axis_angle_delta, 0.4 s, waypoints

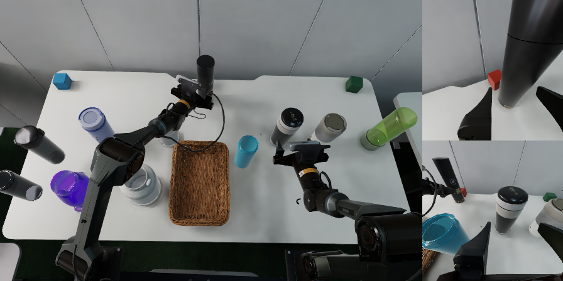R 356 -282 159, 90 6 -42, 7 -100 0, 95. L 599 32 103, 83 -38 -41, -42 -91 0, 87. Camera 5 1 923, 42 -2 -91, 1 -100 2

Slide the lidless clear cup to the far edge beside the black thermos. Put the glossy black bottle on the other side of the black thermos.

right position: 0.0 -0.1 0.0; gripper: 9.5
left position: -5.5 2.4 5.8; rotation: -0.19 -0.73 0.66 3.0; gripper: 8.8
